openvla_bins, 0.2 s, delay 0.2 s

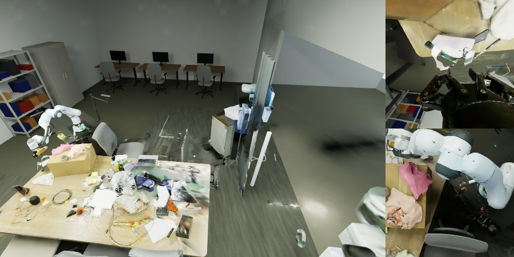R -2139 384 2517, -26 67 69, -27 64 -72, 60. Camera 1971, 0 -82 -57

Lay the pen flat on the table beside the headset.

137 114 132 132 122 128 174
